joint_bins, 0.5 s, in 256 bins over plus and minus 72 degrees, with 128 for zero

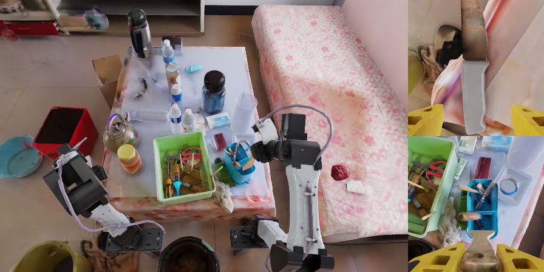R joints -7 62 77 -74 -17 -26, 241 -214 334, 53 24 -81, 41 -91 -1, 24. L joints 41 101 56 -41 2 10, 230 431 67, 7 3 -100, 51 -86 1, 56. Camera -134 -1 998, 54 -3 -84, -2 -100 2

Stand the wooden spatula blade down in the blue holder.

128 128 128 128 128 128 0 128 128 128 128 128 128 152
